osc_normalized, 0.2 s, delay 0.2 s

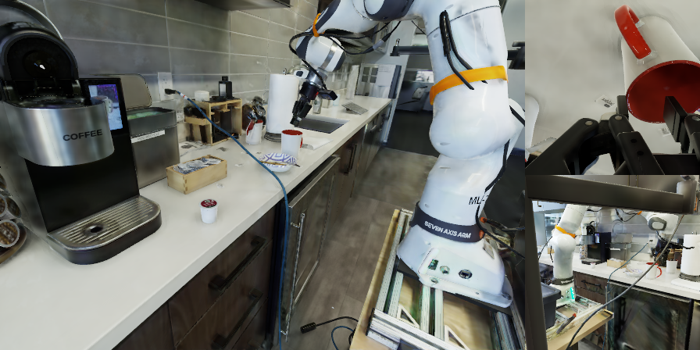R 557 -347 146, 22 31 -92, -72 69 7, 36. Camera 88 642 376, 48 -78 -41, -83 -55 6

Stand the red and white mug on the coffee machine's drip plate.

[0.024, 0.032, -0.104, 0.005, 0.004, 0.000, 0.18]
